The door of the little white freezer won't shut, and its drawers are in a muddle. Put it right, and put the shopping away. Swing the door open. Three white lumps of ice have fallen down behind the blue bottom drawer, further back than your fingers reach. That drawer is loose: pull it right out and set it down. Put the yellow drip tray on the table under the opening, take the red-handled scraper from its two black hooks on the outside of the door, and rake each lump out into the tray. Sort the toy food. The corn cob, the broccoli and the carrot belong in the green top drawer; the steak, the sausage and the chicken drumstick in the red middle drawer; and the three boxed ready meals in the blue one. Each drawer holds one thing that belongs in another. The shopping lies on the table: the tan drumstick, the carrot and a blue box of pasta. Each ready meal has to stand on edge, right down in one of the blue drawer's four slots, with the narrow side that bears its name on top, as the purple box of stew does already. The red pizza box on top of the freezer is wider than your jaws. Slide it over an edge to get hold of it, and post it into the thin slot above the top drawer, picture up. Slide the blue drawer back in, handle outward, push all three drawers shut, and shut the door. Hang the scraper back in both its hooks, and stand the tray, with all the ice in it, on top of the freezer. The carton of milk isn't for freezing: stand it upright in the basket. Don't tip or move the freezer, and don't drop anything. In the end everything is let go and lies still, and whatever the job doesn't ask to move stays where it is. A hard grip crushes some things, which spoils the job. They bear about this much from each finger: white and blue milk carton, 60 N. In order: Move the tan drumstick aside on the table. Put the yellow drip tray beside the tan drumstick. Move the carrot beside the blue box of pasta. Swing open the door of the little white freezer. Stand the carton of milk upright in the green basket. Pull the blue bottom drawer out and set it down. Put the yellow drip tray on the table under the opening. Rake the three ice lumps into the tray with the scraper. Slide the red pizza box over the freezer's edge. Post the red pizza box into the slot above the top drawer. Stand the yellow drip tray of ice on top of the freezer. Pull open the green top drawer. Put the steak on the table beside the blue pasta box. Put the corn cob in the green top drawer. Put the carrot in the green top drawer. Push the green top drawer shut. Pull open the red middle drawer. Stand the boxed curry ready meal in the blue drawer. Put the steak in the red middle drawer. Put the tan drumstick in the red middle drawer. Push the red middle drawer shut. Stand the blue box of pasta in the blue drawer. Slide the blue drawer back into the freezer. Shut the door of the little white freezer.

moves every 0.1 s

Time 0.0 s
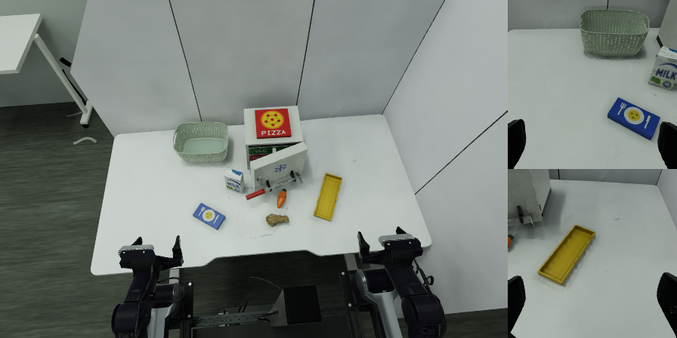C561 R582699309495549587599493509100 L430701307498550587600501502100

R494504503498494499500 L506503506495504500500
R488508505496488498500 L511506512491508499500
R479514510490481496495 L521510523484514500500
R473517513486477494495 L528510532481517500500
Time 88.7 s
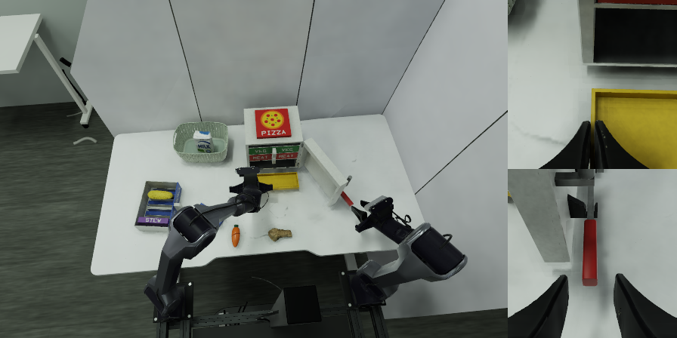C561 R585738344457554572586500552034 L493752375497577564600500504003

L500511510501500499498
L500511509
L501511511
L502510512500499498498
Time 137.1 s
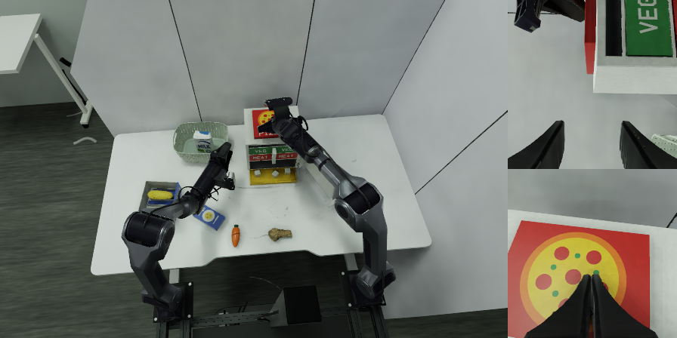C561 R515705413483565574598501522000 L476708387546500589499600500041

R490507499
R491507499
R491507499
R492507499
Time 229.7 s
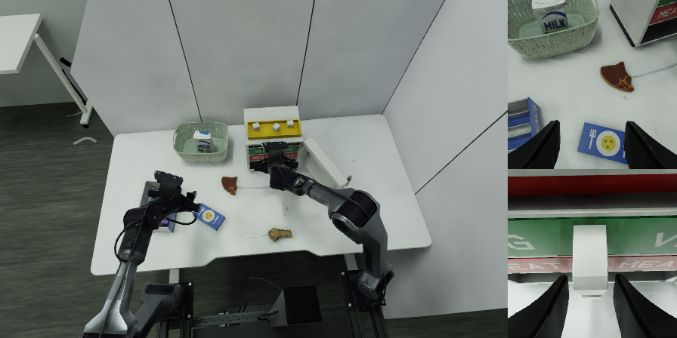C561 R515734388497574567600500505034 L445704344522574564594500467048

R500499501500501500466
R500500500500500500482
R499500500500500500489
R499500500500500500489
R499500500500500500489
R499501485
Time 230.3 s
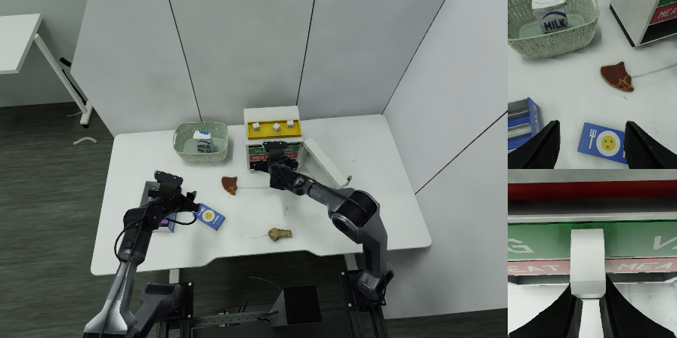C561 R515734388497574567600500505012 L445704344522574564594500467048

R500501470
R501502455
R501502447
R500503445
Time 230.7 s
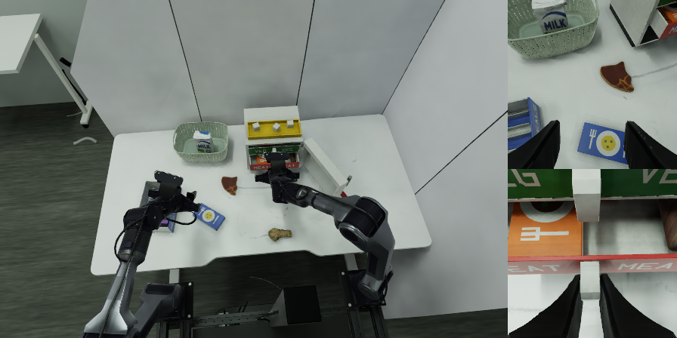C561 R515734376497574567600500505012 L445704344522574564594500467048

R500503444
R500503449
R500503453
R500502469
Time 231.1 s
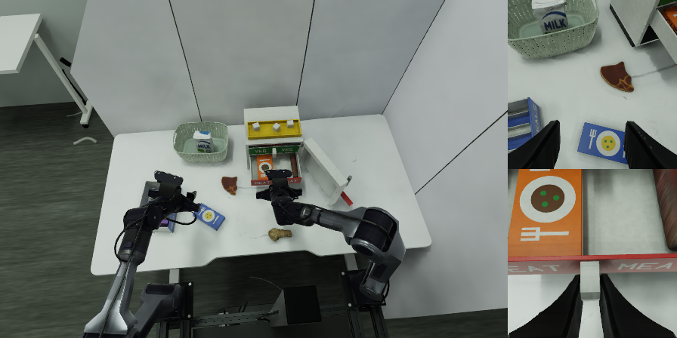C561 R516734363497574568600500505012 L445704344522574564594500467048

R500502482
R500502491
R500502493
R500502493
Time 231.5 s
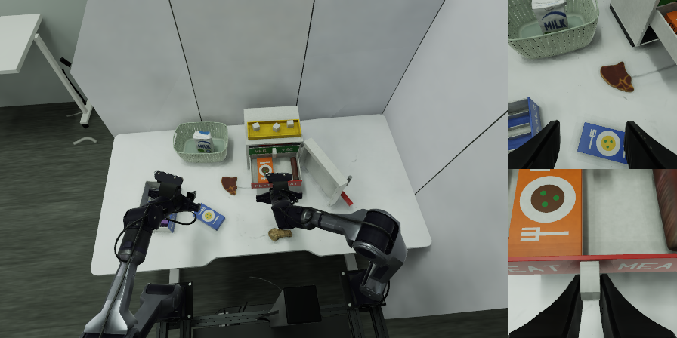C561 R516734360497574568600500505012 L445704344522574564594500467048

R500502493
R500502495
R500502497
R500501498
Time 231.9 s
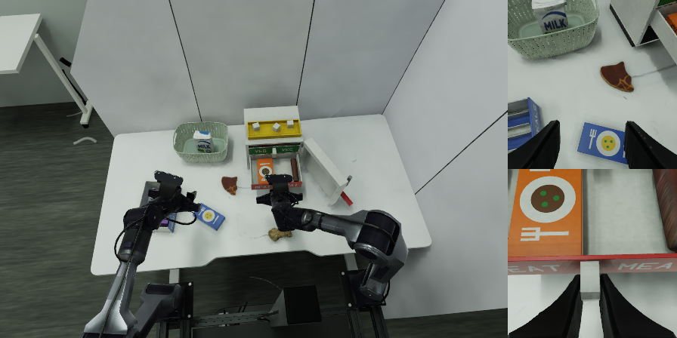C561 R516734358497573568600500504012 L445704344522574564594500467048

hold
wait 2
R500501499499500500521
R500501499499500500521
R500501500499500500516
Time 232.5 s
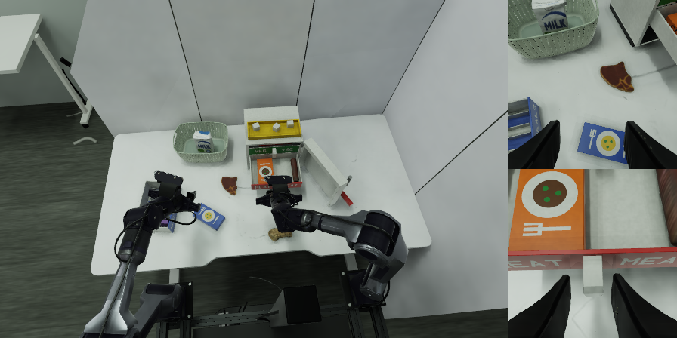C561 R516735357496574567600501505031 L445704344522574564594500467048

R501500502
R502499503
R502499503
R501499502
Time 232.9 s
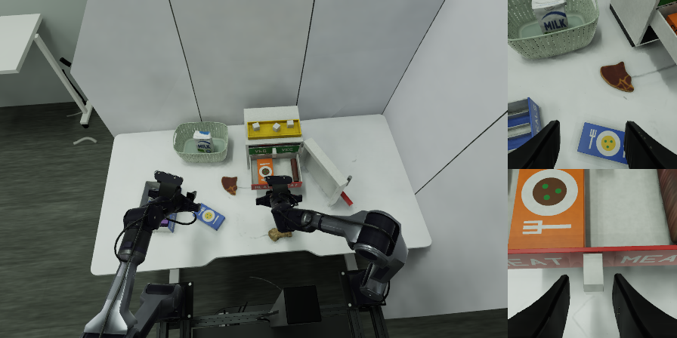C561 R516735357496574567600501505032 L445704344522574564594500467048

R501499502
R501499502
R501491494
R501483485
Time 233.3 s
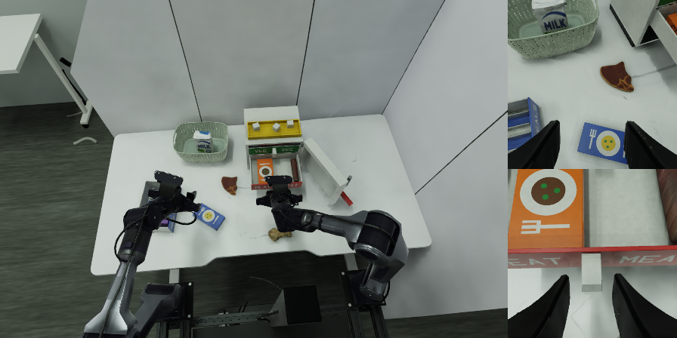C561 R516734357497575567600501504032 L445704344522574564594500467048

R505466489500495500521
R508455496499489499521
R512451508499483499536
R513451518499480499527
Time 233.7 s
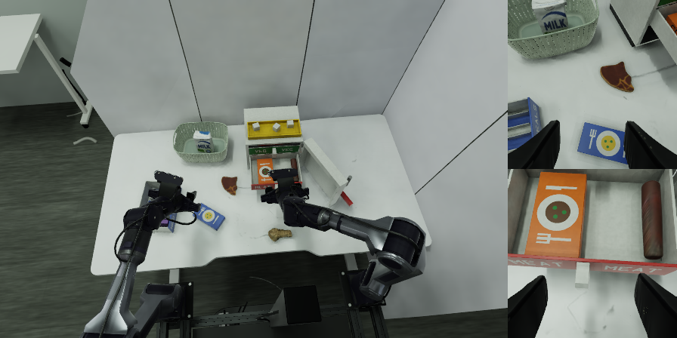C561 R519721357490576564599500516072 L445704344522574564594500467048

R510460519499482500514
R505467516500484500500
R501480508500490501500
R499488503501495501500
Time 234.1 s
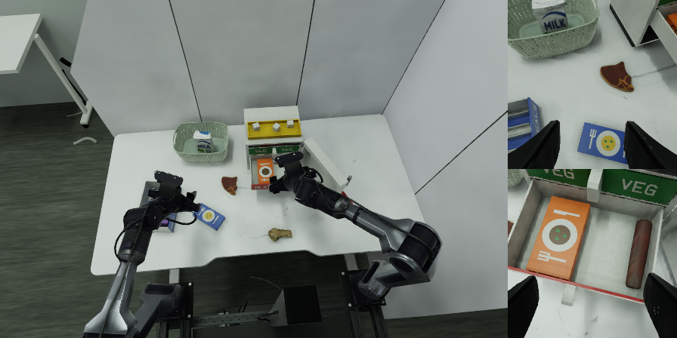C561 R522713361481578560595499531079 L445704344522574564594500467048

R497493501
R497494501
R497494501
R497494501
R498494501
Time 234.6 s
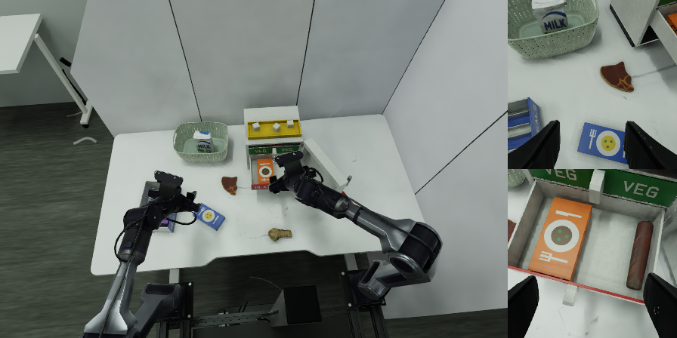C561 R521712361480577561595499531079 L445704344522574564594500467048

R498496500
R499498500
hold
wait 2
R492509504496504499500
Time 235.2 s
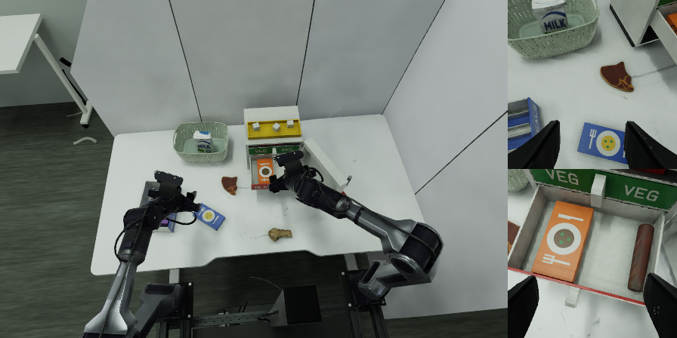C561 R521711362480576561595501531079 L445704344522574564594500467048

R484518508491509499500
R475531512485516498494
R470542511481520497494
R474541508482519497494
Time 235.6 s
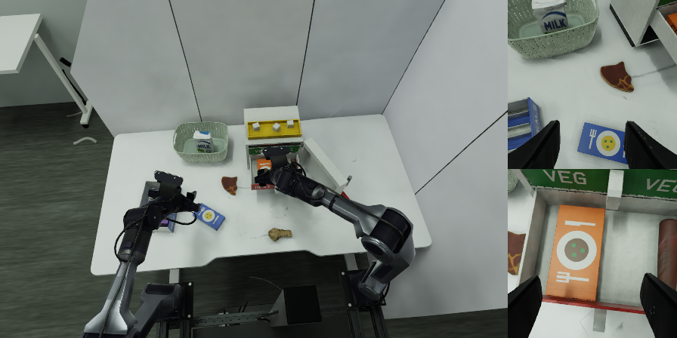C561 R512719367490584554599502515074 L445704344522574564594500467048

R479535505484516497500
R489522500489510498500
R497513497493505498500
R501518500496502498500
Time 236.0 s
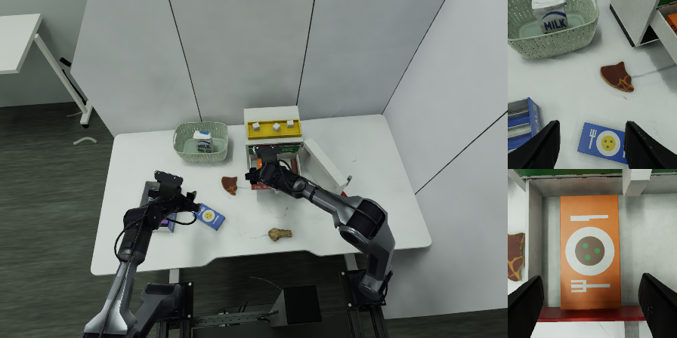C561 R507724368496589546600502505072 L445704344522574564594500467048

R501526505497501498500
R501532509498501498500
R502533511
R504524508
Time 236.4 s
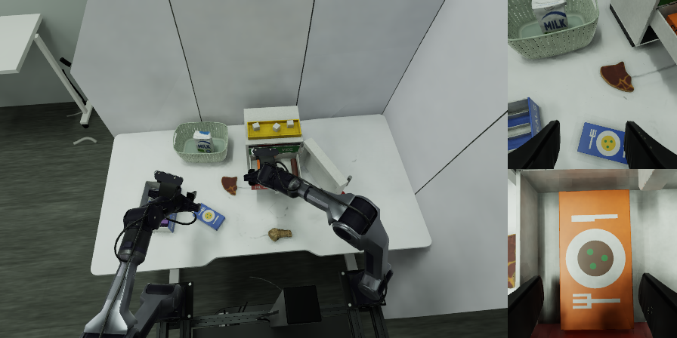C561 R506732371496589545600502505072 L445704344522574564594500467048

R505516504
R505510501
R505508500
R505509500
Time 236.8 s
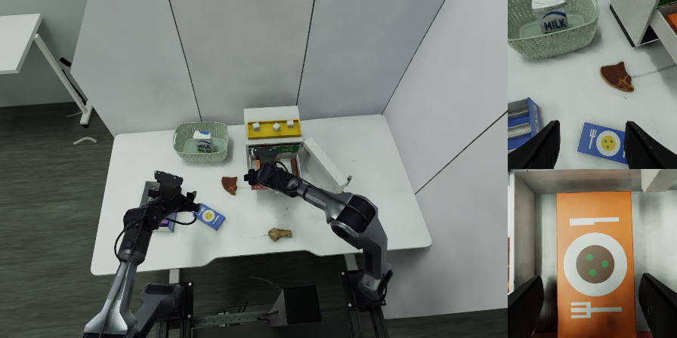C561 R506733372496589545600502504072 L445704344522574564594500467048

R505509500
R504507499498501498460
R503504499499500499460
R502502499499500500460
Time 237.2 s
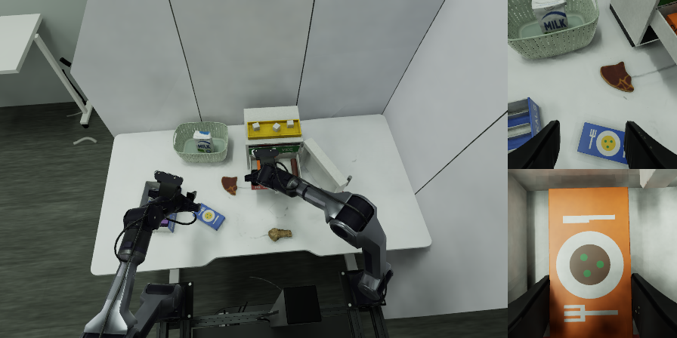C561 R507734372497589545600501504056 L445704344522574564594500467048

R502502499499500500460
R502502499499500500460
R501502499499501500460
R501501499
R501501499
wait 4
R497497500
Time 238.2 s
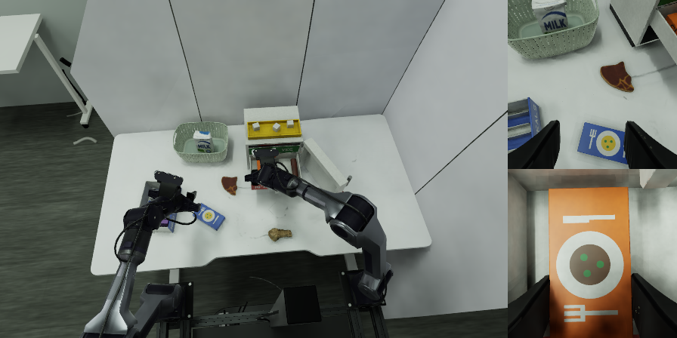C561 R507734372497589545600501504056 L445704344522574564594500467048

R493493501
R489489502
R486486501
R487487501
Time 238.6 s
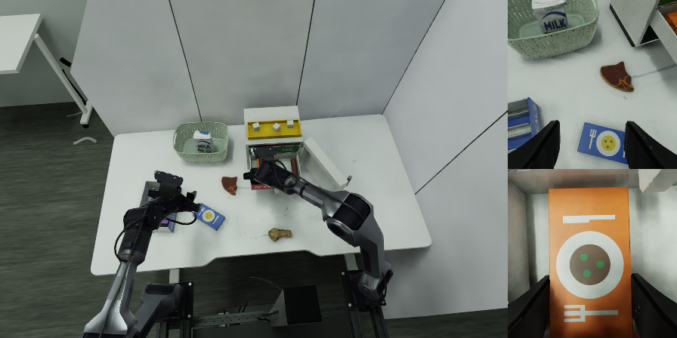C561 R506734372500591542600500500056 L445704344522574564594500467048

R489488500502497500490
R490482500503497501490
R490475499503497501490
R491469500503497501490
